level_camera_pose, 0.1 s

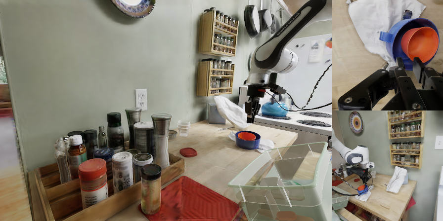R 404 194 744, -14 98 -12, -74 -19 -64, 21. Camera 310, 0 19 98, 100 -1 0
R601548436486598488426481436021

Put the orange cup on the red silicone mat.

R600553433491599493425488435022
